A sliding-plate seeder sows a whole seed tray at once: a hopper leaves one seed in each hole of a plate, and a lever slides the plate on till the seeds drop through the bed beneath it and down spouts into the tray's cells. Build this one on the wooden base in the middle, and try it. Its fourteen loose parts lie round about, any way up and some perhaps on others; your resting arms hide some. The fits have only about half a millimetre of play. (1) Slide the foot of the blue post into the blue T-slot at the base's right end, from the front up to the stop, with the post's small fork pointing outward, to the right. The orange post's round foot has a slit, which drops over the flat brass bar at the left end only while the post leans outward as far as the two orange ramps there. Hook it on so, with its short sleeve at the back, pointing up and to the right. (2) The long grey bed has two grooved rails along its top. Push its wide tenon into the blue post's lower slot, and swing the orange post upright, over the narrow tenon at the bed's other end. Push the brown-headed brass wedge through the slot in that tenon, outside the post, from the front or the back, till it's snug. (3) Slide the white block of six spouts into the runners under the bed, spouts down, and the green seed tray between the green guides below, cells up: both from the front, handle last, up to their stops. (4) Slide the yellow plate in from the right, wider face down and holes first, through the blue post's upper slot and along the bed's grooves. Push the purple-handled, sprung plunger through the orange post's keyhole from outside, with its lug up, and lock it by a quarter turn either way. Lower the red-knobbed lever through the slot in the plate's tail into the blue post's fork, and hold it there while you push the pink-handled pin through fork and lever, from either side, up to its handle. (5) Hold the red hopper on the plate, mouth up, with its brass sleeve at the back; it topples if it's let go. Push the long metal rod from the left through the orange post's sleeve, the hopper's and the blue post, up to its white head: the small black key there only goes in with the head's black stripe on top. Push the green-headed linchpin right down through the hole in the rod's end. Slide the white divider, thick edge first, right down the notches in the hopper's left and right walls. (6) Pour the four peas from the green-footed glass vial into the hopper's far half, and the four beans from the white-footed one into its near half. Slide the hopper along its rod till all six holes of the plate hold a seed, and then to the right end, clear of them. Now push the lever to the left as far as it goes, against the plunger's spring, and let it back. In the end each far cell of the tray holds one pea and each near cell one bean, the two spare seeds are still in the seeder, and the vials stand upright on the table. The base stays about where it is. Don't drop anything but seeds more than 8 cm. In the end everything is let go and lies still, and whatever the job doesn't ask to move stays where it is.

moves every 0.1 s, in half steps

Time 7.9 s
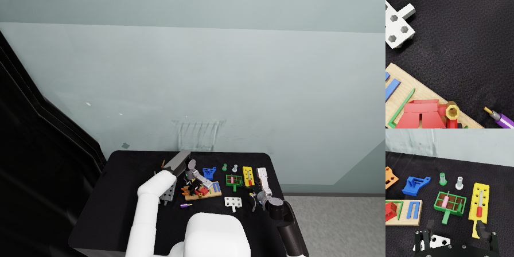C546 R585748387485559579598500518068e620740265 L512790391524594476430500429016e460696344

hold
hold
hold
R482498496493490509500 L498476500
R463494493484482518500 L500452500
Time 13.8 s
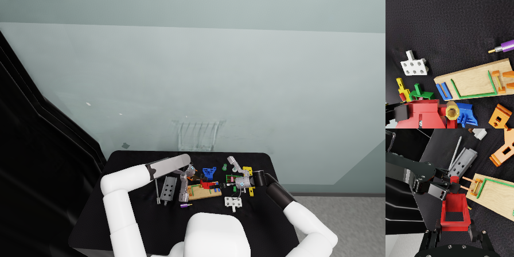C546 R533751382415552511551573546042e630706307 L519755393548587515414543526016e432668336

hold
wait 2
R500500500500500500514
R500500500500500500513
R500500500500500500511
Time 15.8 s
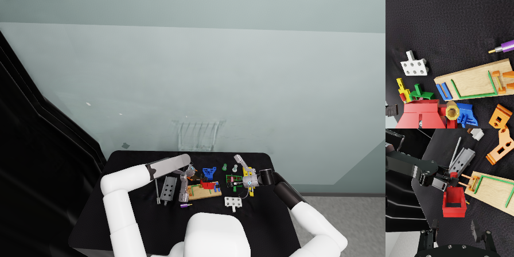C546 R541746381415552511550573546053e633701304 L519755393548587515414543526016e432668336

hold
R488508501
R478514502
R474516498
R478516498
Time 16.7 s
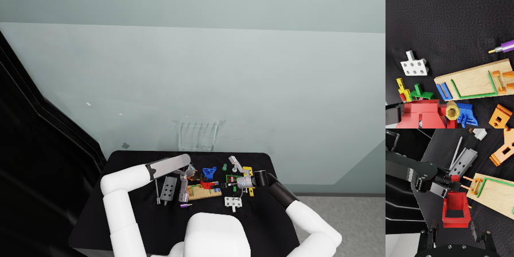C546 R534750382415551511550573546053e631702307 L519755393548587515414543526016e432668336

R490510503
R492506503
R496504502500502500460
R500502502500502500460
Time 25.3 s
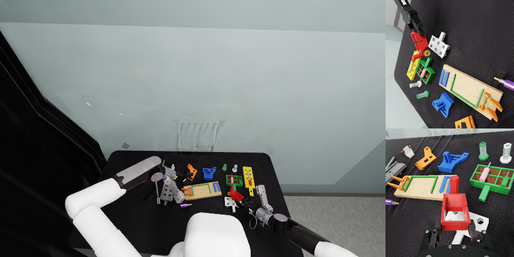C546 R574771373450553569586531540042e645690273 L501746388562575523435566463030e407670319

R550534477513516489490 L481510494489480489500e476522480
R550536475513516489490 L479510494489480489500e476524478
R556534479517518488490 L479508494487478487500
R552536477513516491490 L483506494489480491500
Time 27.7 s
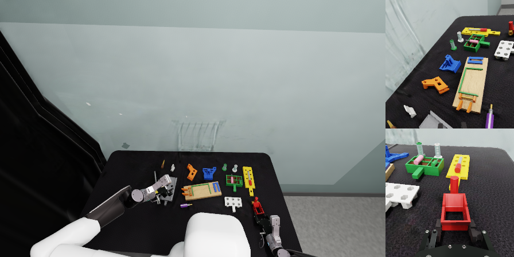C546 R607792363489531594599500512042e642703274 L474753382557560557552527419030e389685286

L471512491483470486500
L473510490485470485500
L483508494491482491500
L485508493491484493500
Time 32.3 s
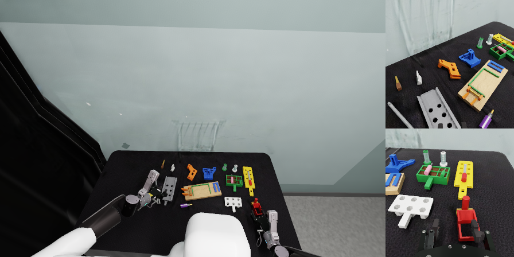C546 R598777362492538592600500508050e645693270 L464756379546562564581500442030e388687277

R430416567496504500493
R432442565498504500492
R433464561500502502495
R437480554498502502500
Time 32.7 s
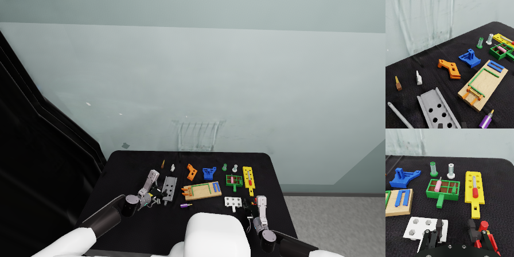C546 R586768373496542591600500505041e644697275 L464756379546562564581500442030e388687277

R457484536
R457488536500500502500
R456498544496504500500
R441492556496504502500
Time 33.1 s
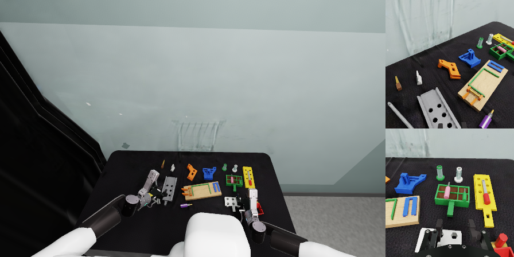C546 R579768379497544590600500503041e641703282 L464756379546562564581500442030e388687277

R459490538
R459490538500500500493e477538530
R456498544496502498493e468546541
R441498552496504502495
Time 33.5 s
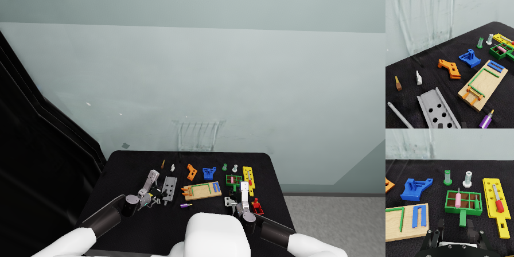C546 R568768389499547588600500501035e635713291 L464756379546562564581500442030e388687277

R461496536
R461492536498502500500
R458498544
R441492556498502502500
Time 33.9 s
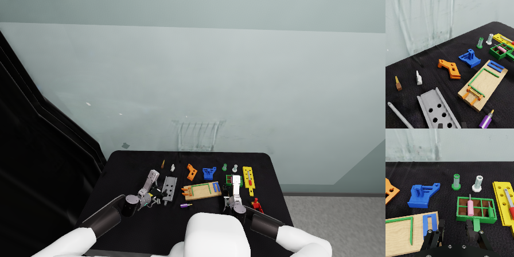C546 R560768396500549587600500500034e628719300 L464756379546562564581500442030e388687277

R463494538
R461496536498502500500
R456506544496504498500
R441506552496504500500
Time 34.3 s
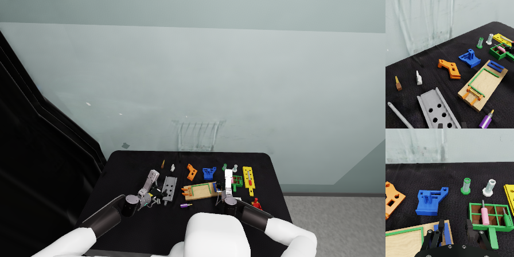C546 R551769404502551586600500498034e619723308 L464756379546562564581500442030e388687277

R463502536e456522526
R465510533498502500500e456522520
R462524540496504500500
R448530545494502501500
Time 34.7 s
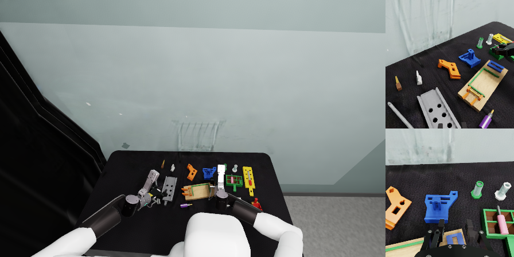C546 R544772411504553585600500496034e610727313 L464756379546562564581500442030e388687277

R465516531
R474516527498502500500
R477522528
R474522527498502500500
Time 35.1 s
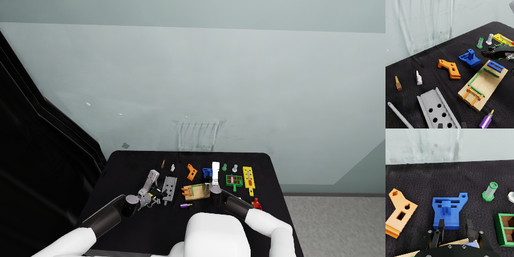C546 R538776417504555583600500495034e601729318 L464756379546562564581500442030e388687277

R480518522
R484514518
R491508511498502500500
R497506508
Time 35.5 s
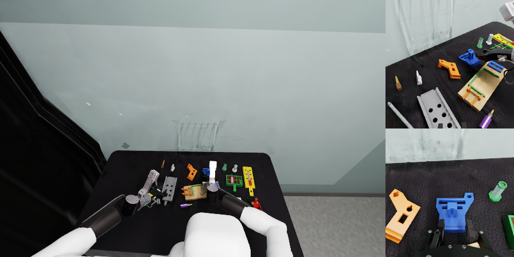C546 R535780420505557582600500494034e596729320 L464756379546562564581500442030e388687277

R499506510
R499510512e488510497
R499510510e488510497
R499516506
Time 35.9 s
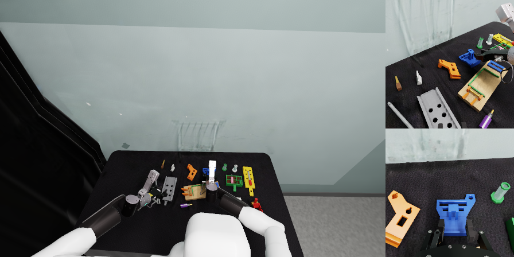C546 R534782422505556582600500494034e594730320 L464756379546562564581500442030e388687277

R499514506
R498506504
hold
hold
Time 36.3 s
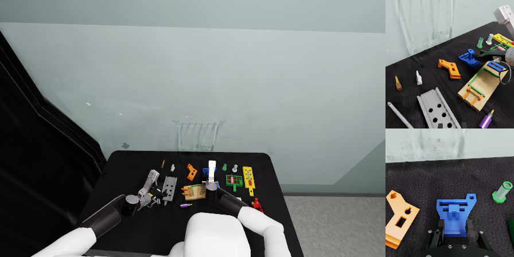C546 R534783423505557582600500493034e593731320 L464756379546562564581500442030e388687277

hold
R501510514
R500516524
R502516526
R500510522
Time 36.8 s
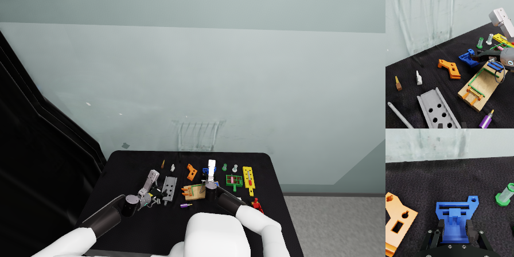C546 R534786427505557582600500494034e590731321 L464756379546562564581500442030e388687277

R502508518
R501506514
R501506514
R501506514
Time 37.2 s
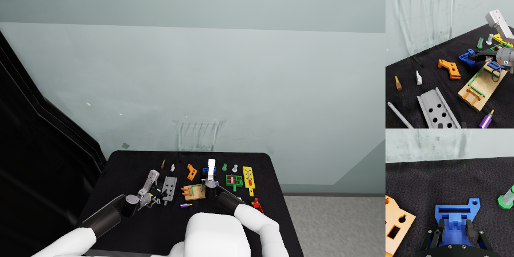C546 R534788429505557582600500493034e588730322 L464756379546562564581500442030e388687277

R501504514
R501502512
R501500506502498500466
R500498502502498500466
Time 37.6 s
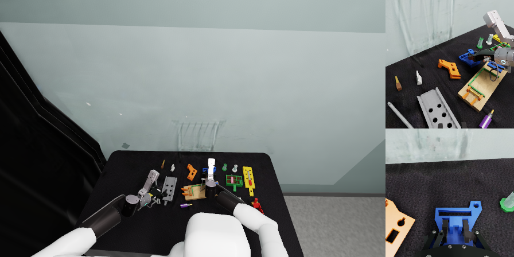C546 R534789431505556583600500494021e587730323 L464756379546562564581500442030e388687277

R502500502500500498478
R502500502500500500481
R502500500500500500481
R502500500500500500481
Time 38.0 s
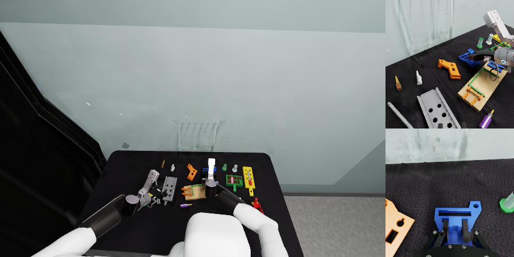C546 R534789431505556583600500494020e587730323 L464756379546562564581500442030e388687278

hold
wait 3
R500474498 L518500502495504486508
R499450494 L534500503489510473508
R497438490503494512490 L541502504487512469513
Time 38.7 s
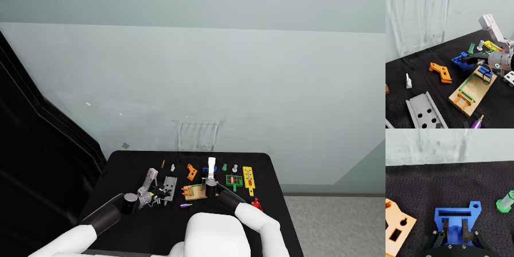C546 R534783430503557582600501495020e590729322 L469756380556558559578487439038e388686281

R494446480504486524490 L541502504487510469509
R502460474503482528490 L543502504485512469513
R503470472503482530490 L540504502485512469509
R503472472503482532490 L541504504487512471513
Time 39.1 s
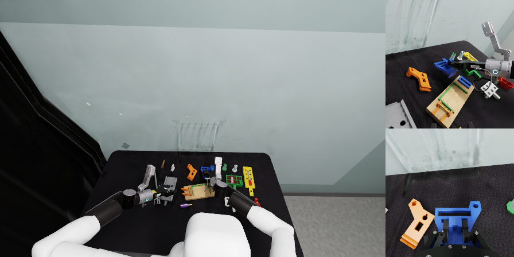C546 R532775424481553582597522508020e604728317 L478755380573548548567463435053e390685289

R503474470503482532490 L540506502487512471509
R503474470503482532490 L542506502487514469513
R503476468503482532490 L542508502485512469509
R503478468503482532490 L542508502485512471506
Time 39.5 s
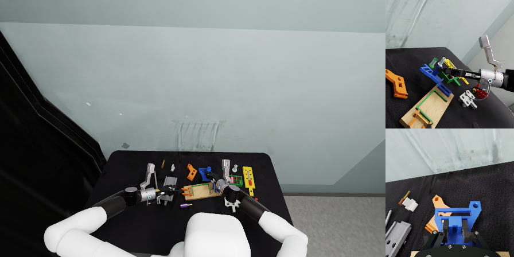C546 R531770418457544579587544523020e614727309 L487755380586534537550443435067e394686300

R503478468503482530490 L542506502487514471500e525528554
R505478469503482530490 L543504504487514469500e529536552
R503476470501482532490 L543506504485512467500
R505478469501482532490 L544506502485512469500
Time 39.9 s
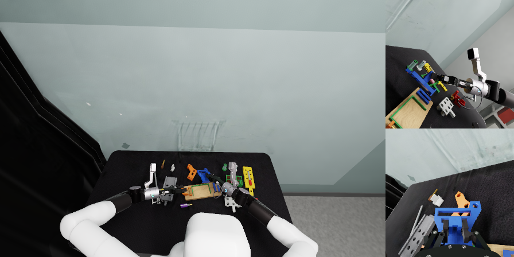C546 R529764411437530572570562535020e620727302 L495754381595515527529428437067e400693311

R505480471503482530490e513508471 L546504502487512469500
R507482471503482530490e508512473 L546502502487512469500
R505482471501482532490 L545504504485512469500
R505482471501484530490 L551504505488510475500
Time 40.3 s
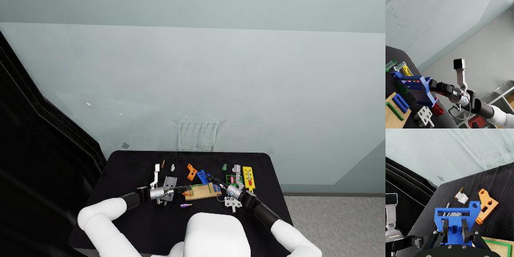C546 R529759404422513562548575545020e622728298 L503754382598496518507418443067e408701320

R503482472501484530490 L557504505492508483500
R503480470501482530490 L555500503497506490500
R503482472501482530490 L547498506e517522508
R501490486502490518490 L527496506e506516499
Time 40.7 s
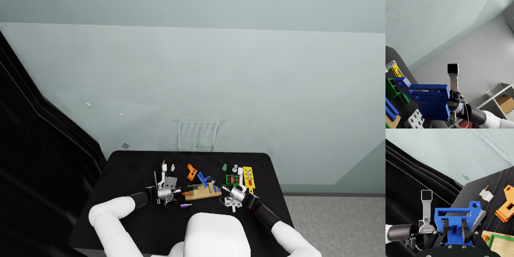C546 R529755398415496552527582551020e622729297 L512754382598491515501416445067e413706324

R499492488501492516490 L510496503
R498484482502488520490
R500490484500488518490
R499496492499494510490
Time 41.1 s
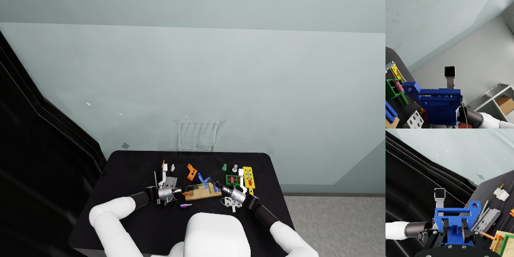C546 R529752394412485545513584553020e619731298 L513754383598490515500416445067e414707324

R497494494501496510490
R499490490501494512490
R499494488499492512490
R499494488501492512490
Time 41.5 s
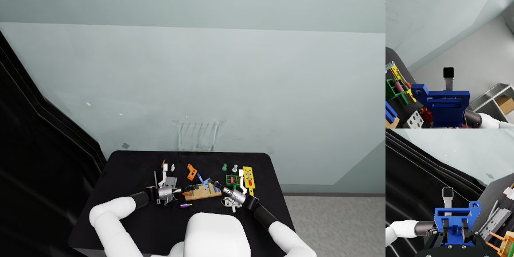C546 R529750392412477541503584554020e618732299 L513754383598490515500416445067e414707324

R497492490501494512490
R498496496501496506490
hold
hold
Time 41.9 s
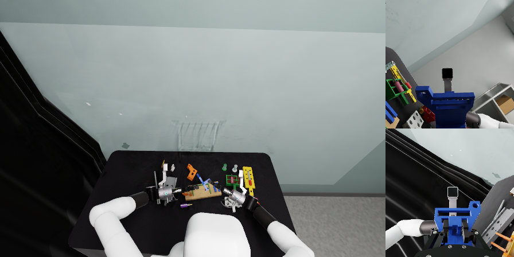C546 R529750391412474539499584555020e617733299 L513754383598490515500416445067e414707324

hold
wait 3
L516500500
L530498503
L532494503500498498500
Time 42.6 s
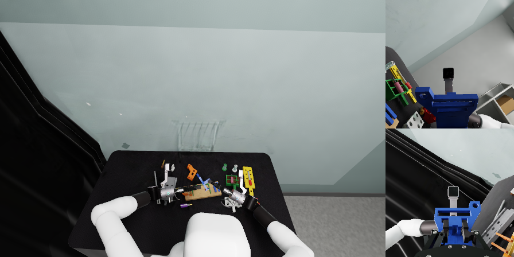C546 R528750391412474538499584555020e617733299 L517754383598491516501416445067e415707325

L526494502
L520496502
L518496502
L516496502
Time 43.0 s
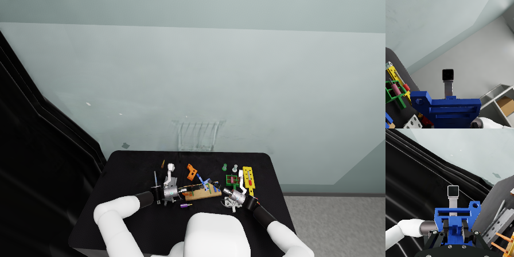C546 R528750391412474538499584555020e617733299 L521753384598490516501416445067e417708326

L510498503
L510496503
L512496503
L510496503
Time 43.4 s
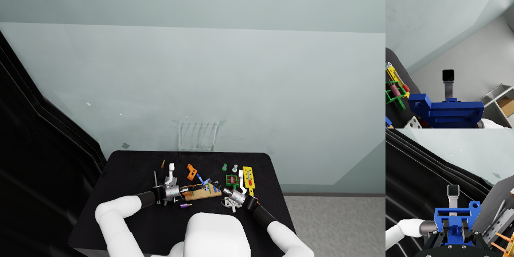C546 R528750391412474538499584555020e617733299 L523753384598490516501416445067e418708326

L506496501502500500460
L502498502502500500460
L500498502500500500460
L500498502500500500460
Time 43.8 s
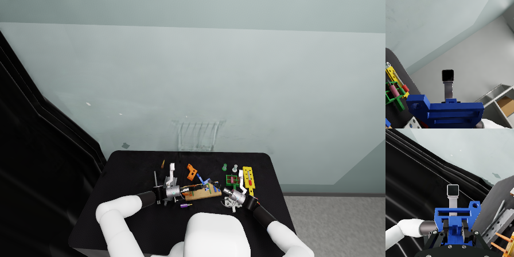C546 R529750391412474539499584555020e617733299 L524753384598490516501416445060e418708327

L500498502500500500460e497506494
Le497506494
hold
hold
